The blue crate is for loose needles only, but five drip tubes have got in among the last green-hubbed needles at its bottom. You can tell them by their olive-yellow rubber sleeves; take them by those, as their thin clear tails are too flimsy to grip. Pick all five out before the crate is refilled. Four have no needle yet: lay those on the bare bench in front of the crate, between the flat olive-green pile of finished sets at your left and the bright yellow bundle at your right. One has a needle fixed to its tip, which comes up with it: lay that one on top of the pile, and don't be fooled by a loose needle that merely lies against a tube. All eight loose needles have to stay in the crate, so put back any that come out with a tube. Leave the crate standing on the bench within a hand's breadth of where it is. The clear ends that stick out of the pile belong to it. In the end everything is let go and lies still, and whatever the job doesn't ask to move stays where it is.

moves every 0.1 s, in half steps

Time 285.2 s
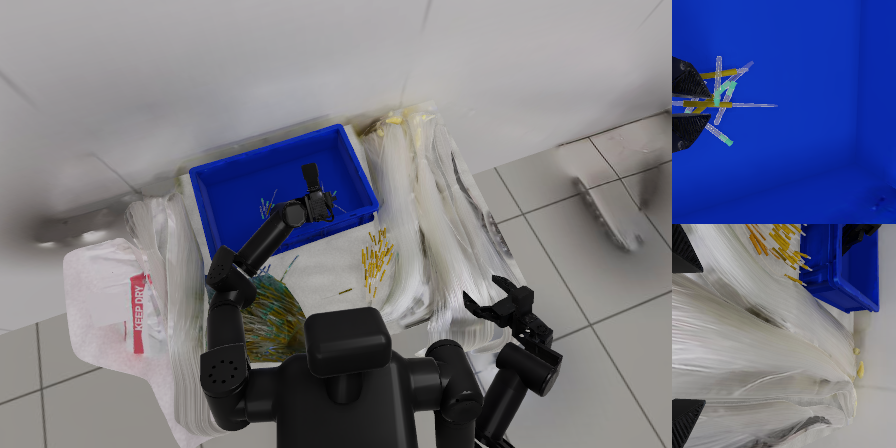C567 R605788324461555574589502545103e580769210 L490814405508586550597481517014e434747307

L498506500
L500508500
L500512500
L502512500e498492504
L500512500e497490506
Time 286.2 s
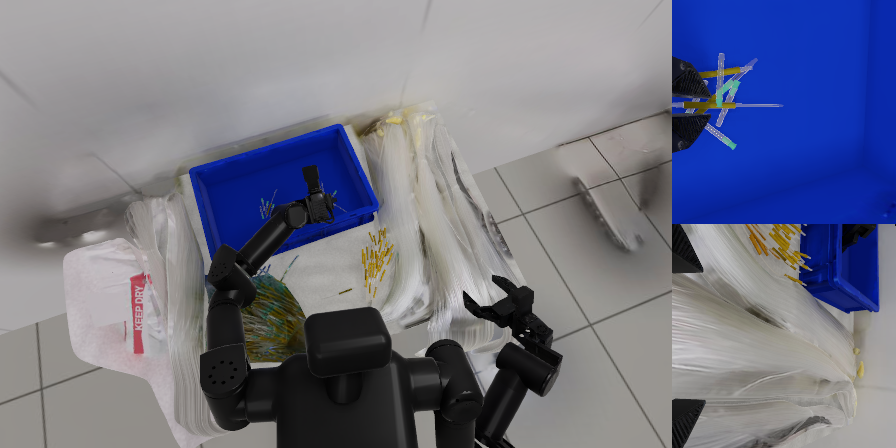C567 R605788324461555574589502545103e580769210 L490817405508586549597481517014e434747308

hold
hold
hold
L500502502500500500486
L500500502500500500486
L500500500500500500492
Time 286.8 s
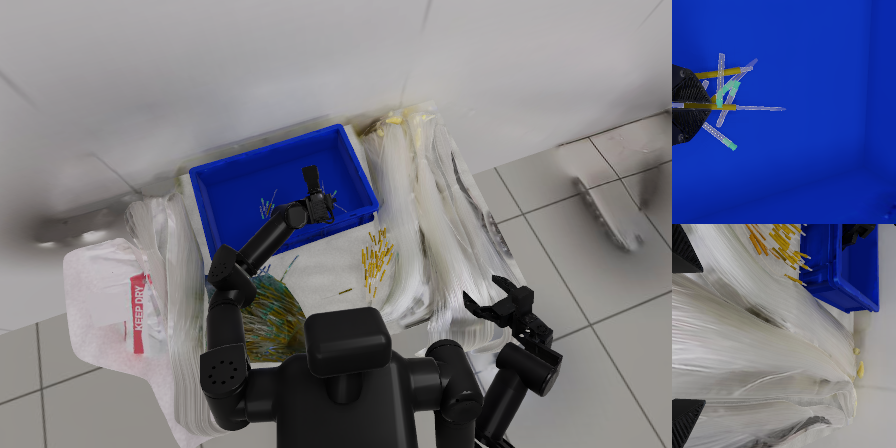C567 R605788324461555574589502545103e580769210 L490818405508587549597481518004e434747308

hold
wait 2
L500488500
L500476500
L502466502
L500464504
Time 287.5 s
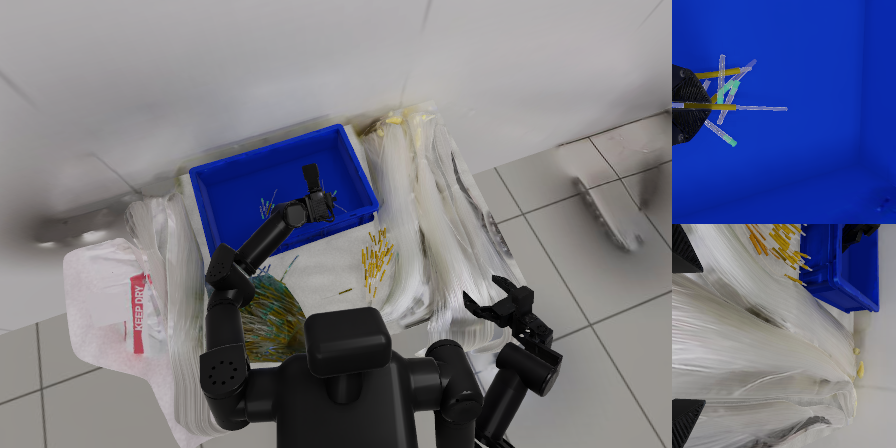C567 R605788324461555574589502545103e580769210 L490814405508587549597481518004e433746308

L500464504
L500466504
L502464504
L502466504
L502478504
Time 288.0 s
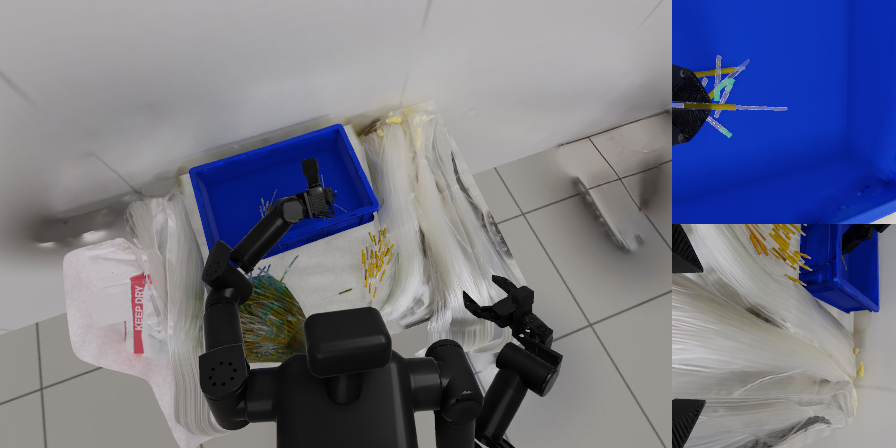C567 R605788324461555574589502545103e580769210 L490807405508587549597481518004e432744309

L500490502
hold
hold
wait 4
L502494502502504500497e496498500
L506478505508512499497e484494498
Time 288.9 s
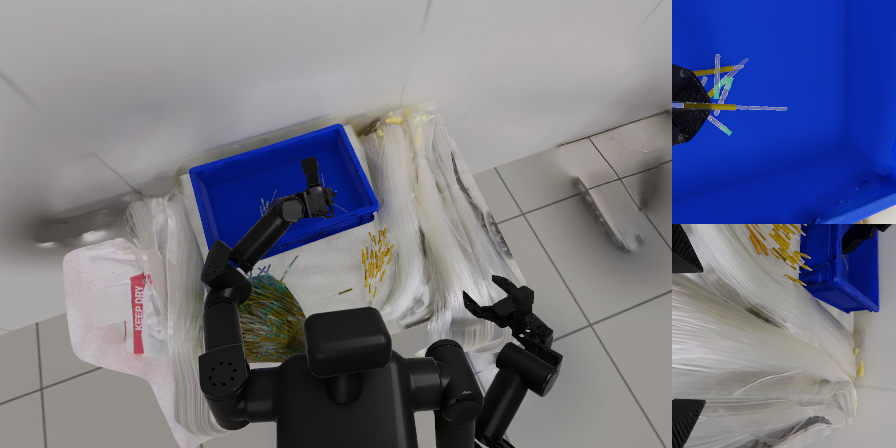C567 R605788324461555574589502545103e580769210 L491805405510586550597480515004e430743309

L509456507516522500497e464488496
L510440501522532500497e448480494
L512432485526542503497e433476488
L510432465526550505497e423470483
L509440441523554507497e418466477
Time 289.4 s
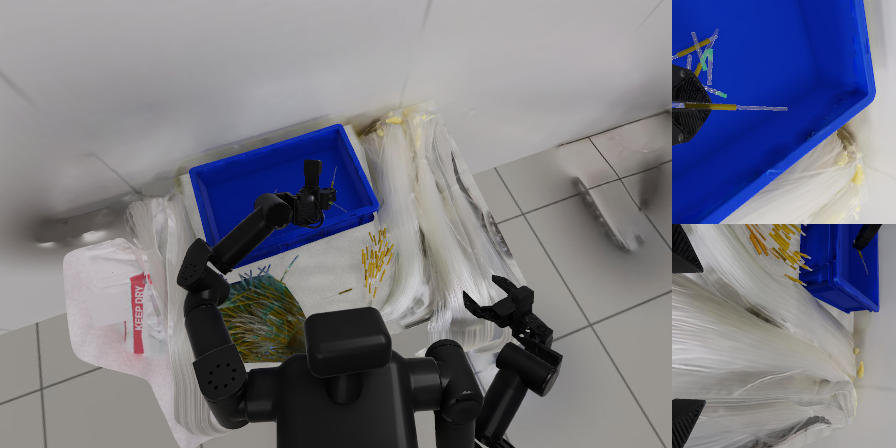C567 R605788324461555574589502545103e580769210 L496790400530575559595481475004e416738306

L503450418519556510497e417464470
L498466395515556512497e419462465
L489480382509554513497e424462461
L480496377504550515497e432464460
L475502384502542514497e442468461
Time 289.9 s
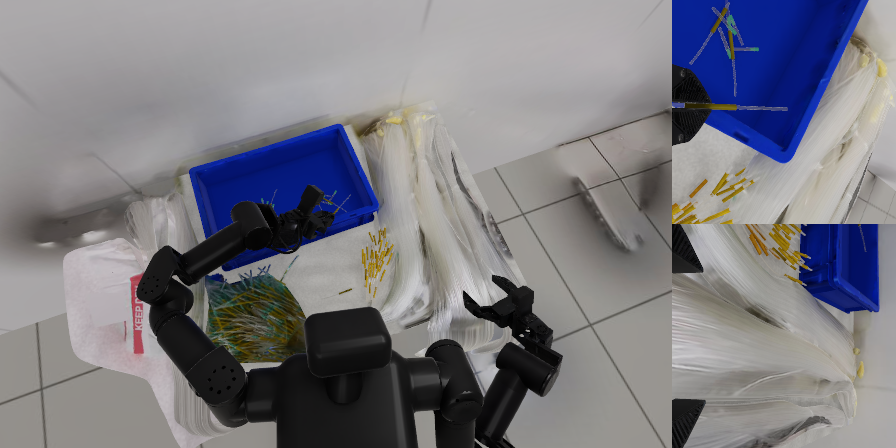C567 R605788324461555574589502545103e580769210 L496784372549574546573493432004e398730297

L471508396498534514497e452472464
L475508419499526512497e465478472
L483504454499514506497e480486482
L492502481e491494491
L496502496
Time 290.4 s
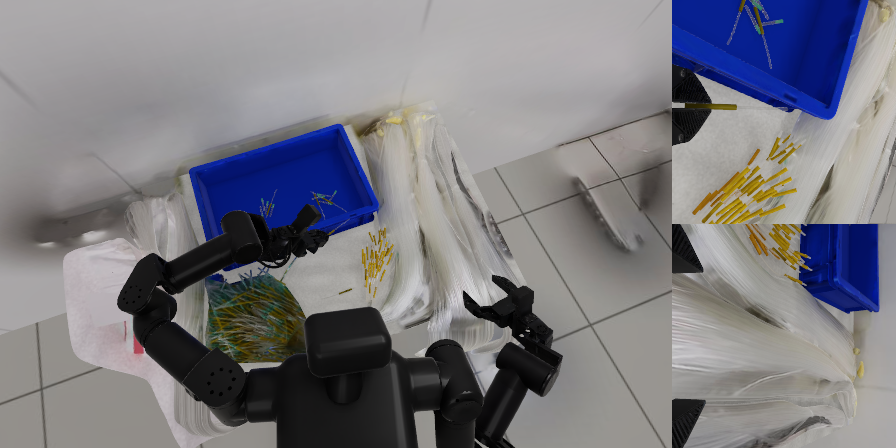C567 R605788324461555574589502545103e580769210 L492785357551578537562496422004e392727292

hold
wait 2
L499554474499502506497e500516496
L501658405494508517497e502552480
L508730322487516523497e504580464
L512654356487512513497e501556472
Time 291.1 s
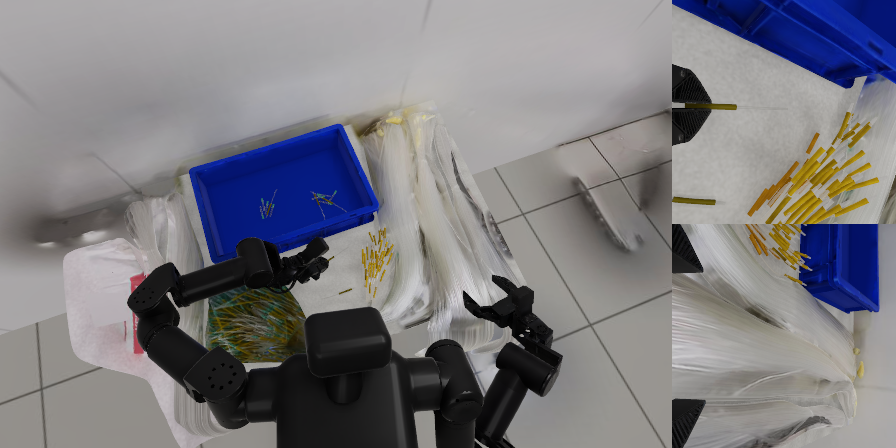C567 R605788324461555574589502545103e580769210 L492813339544584533558502418004e392734288

L515588389488510503497e500536478
L506534460e499516488
L502524466
hold
hold
hold
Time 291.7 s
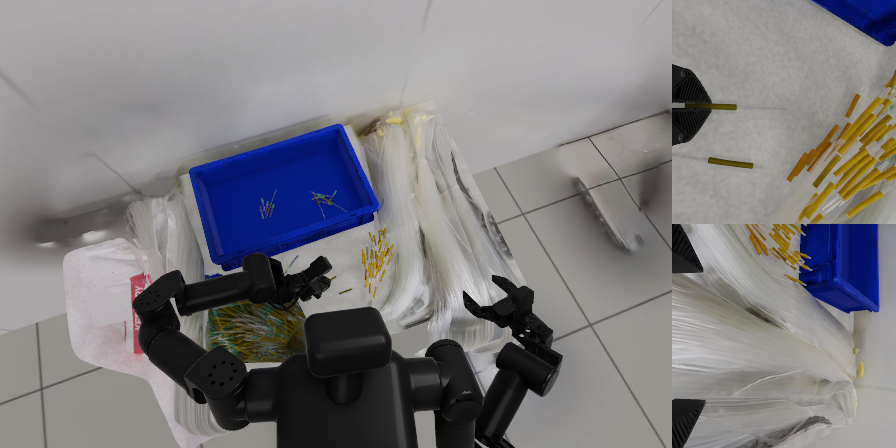C567 R605788324461555574589502545103e580769210 L493821329544585529555500417004e392738286

L500492500500500500524
L500486500500500500524
L500488502502500500519
L500494504502500500507
hold
